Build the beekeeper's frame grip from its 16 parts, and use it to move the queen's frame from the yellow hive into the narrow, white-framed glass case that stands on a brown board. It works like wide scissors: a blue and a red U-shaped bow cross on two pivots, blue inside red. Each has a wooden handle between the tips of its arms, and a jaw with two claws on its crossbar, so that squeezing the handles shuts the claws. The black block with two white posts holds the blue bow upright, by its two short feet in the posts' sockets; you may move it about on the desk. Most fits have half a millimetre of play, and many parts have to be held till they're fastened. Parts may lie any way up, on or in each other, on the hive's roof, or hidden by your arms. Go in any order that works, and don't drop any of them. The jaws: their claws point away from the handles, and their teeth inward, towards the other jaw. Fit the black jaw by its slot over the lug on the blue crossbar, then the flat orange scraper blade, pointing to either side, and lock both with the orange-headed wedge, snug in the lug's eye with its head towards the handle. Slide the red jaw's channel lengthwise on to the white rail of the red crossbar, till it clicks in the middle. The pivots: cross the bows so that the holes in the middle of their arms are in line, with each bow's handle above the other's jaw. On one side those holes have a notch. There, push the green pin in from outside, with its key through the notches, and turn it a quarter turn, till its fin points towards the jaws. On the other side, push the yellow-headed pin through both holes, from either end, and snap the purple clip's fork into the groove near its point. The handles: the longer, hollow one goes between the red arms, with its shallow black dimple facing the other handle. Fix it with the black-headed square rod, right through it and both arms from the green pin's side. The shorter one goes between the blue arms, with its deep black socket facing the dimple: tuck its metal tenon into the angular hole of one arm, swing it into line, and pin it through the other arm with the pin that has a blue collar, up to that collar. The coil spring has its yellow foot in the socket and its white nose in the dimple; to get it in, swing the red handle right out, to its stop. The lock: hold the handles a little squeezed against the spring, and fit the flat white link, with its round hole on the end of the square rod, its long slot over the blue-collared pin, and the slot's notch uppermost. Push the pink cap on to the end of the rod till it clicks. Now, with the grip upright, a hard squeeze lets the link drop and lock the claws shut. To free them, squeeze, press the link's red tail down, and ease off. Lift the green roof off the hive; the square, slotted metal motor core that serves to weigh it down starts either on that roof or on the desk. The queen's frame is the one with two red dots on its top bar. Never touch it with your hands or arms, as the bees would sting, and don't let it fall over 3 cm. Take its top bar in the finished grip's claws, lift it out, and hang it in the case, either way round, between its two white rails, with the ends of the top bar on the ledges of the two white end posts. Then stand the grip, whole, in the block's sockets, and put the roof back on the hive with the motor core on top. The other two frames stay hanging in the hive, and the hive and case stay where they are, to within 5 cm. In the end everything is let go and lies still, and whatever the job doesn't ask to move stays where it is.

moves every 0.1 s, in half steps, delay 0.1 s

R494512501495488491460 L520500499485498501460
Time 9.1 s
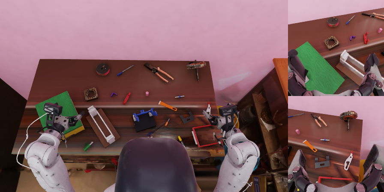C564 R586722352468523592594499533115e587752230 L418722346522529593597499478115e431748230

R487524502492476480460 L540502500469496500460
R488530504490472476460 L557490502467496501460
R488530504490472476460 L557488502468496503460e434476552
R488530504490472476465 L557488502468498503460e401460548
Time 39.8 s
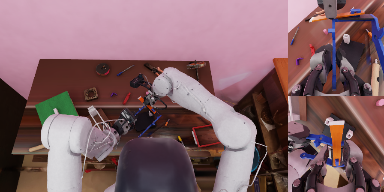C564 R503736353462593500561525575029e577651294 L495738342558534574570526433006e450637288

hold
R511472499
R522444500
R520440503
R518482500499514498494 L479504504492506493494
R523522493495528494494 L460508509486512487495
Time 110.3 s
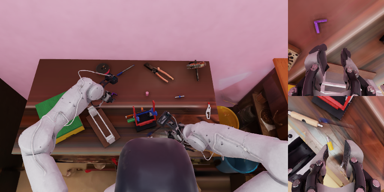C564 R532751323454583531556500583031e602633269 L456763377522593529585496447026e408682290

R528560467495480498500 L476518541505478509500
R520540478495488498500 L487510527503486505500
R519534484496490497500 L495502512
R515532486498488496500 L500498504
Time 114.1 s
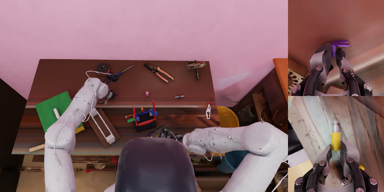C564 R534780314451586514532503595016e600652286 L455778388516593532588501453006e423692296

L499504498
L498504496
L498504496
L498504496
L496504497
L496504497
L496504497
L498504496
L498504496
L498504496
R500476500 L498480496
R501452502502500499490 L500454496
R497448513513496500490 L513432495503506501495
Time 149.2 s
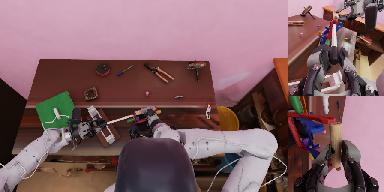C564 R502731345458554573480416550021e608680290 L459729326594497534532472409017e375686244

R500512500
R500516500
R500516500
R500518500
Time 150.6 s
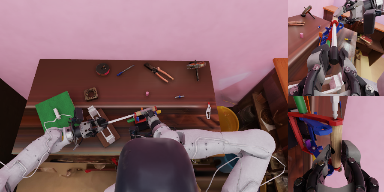C564 R502734345458554573480416550021e608683290 L461729327594497534532473409017e376686245

R501498497
R501502497
R500502500
R498504501
R498502501
R498500501
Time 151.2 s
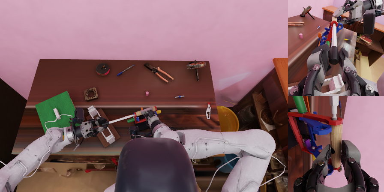C564 R502734345458554573480416550021e608683290 L462729327594497534532473409017e376686245

R499498498
R500498496
R500500496
R501502497
R499500498 L504500503
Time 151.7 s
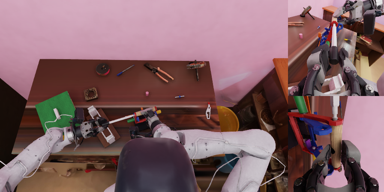C564 R502734345458554573480416550021e608683290 L462729327594497534532473409017e376686245

R500500500 L506500504
L511498503
L513498503
L513500503
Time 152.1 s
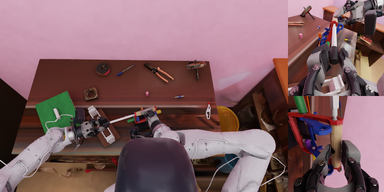C564 R502734345458554573480416550021e608683290 L463729327594497535532472410017e376687246

L511498503
L511498503
L512498505
L512500505
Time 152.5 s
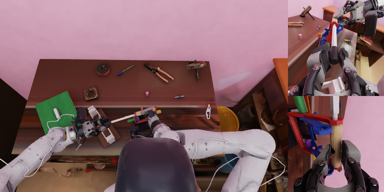C564 R503734345458554573480416551021e608683290 L465729328594497535532472410017e376687246

L511498503
L511498503
L511498503
L512498505
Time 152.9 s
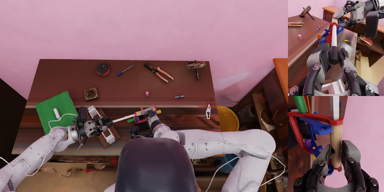C564 R503734345458554573480416551021e608683290 L466729328594497535532472410017e377688247

L512498505
L508498503
L503498501
Le502492508
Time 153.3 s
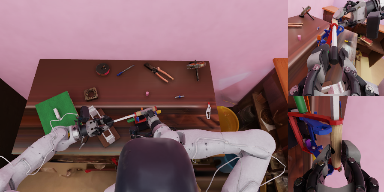C564 R503734345458554573480416551021e608683290 L467729329594497535532472410017e377688248

Le502492508
hold
hold
hold
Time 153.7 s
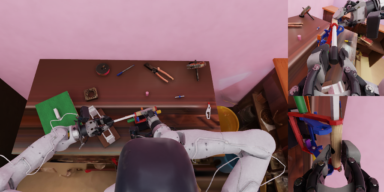C564 R503734345458554573480416551021e608683290 L467729329594497534532472409017e377687249

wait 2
L520500508
L536500513
L546498515
L546498515
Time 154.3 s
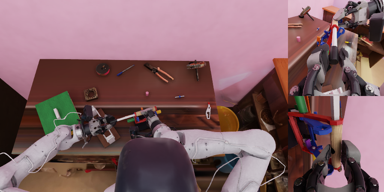C564 R503734345458554573480416551021e608683290 L473729331594497535533472410017e378688252

L546496515
L545496513
L545496513
L545498513
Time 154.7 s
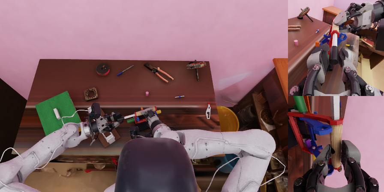C564 R503734345458554573480416551021e608683290 L483729334594497535533472410017e381691257

L529498508
R499498498 L510498502
hold
R499500498
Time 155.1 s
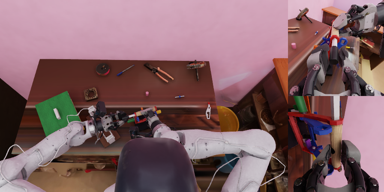C564 R502734345458554573480416550021e608683290 L485729335594497534532473409017e382691260

R501502497
R500502500
R499502503
hold
R499500503
R500498500
R501498497
R502500499
R502502499
L505500502
R501500502 L508500503
L510500502
L508500503
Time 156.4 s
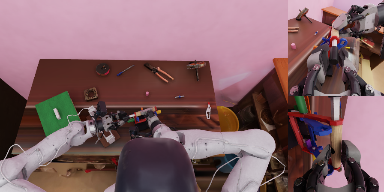C564 R502734345458554573480416550021e608683290 L486729335594497534532473409017e382692260

L509500504
L511500503
L511500503
L511500503
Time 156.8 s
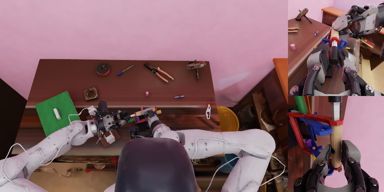C564 R502734345458554573480416551021e608683290 L488729336594497534532473409017e383692261

L511500503
L508500503
L508500503
L511502503
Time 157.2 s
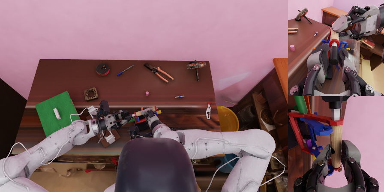C564 R502734345458554573480416551021e608683290 L489729336594497534532473409017e383692262

L511502503
L509502504
L505502502e502510499
Le500510496
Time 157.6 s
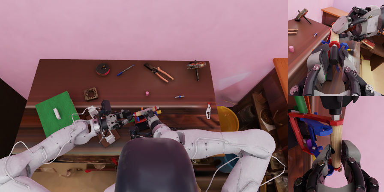C564 R502734345458554573480416551021e608683290 L491729337594497534532473409017e384693263

hold
hold
L503502501
L505502502
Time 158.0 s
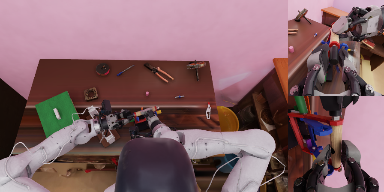C564 R502734345458554573480416551021e608683290 L491729337594497534532473409017e384694263

L508502503
L511502503
L508502503
L505502502
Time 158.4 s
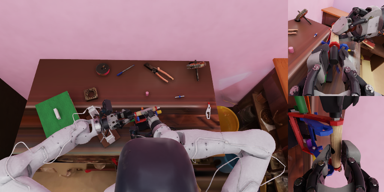C564 R503734345459554573480416551021e608683290 L492729337594497534532473409017e384694263

L504502500
L504502500
L504502500
L504502500
L504502500
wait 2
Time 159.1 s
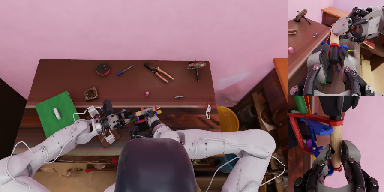C564 R503734345458554573480416551021e608683290 L493729337594497534532473409017e385695264

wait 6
R501500502
R501500502500500500514
R501500502500500500513
R501500502500500500511
R505500502
R506500504
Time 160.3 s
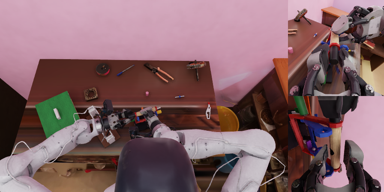C564 R502734345458554573480416550032e608683290 L493729337594497534532473409017e385695264

R505500504
R506500504
R515490486
R525478469
R527472461
R529472460
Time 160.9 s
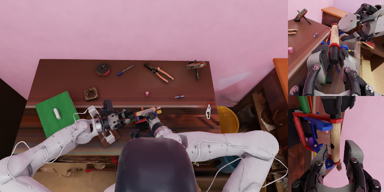C564 R505730339458554573480416550032e611681288 L493729337594497534532473409017e385695264

R541474497491504496485 L495500507489500497490
R553476533481506494485 L494500514481500494490
R561466557480510497490 L493500522478500493490
R540476538488508499500e521496480 L494500514489500497490
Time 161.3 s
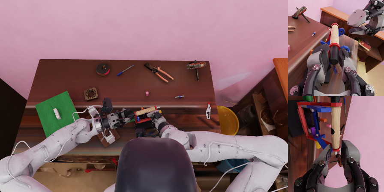C564 R514726342461564567478423560018e617678282 L492729340594497534530460413017e385695265

R542480537488506499500e518500482 L494500514489500497490
R552492541479506495500 L493502517481500494490
R567482556479510495500 L493502522478500493490
R564492555482508496500 L493502522479500495490
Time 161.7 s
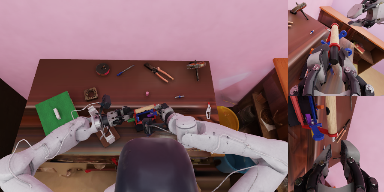C564 R522724347464572559477432569018e620677279 L491729342594497534528449419017e386695266

R566506554483508497500 L495504521479500495490
R566518549483508497500 L494504519478500493490
R564528546486506498500 L494506519478500493490
R563536544487506497500e506522495 L492506520479500495490
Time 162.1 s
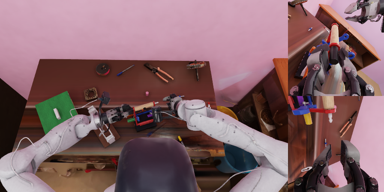C564 R532726356467579552478440577018e621676278 L490730346594497535525435428017e387695268

R564544541487506496500e505524497 L494506519479500495490e507510505
R538530526493504499500 L496504513487500497490e504512500
R540528525493504499500 L495506512487500496490
R550536531490504498500 L494508514481500494490
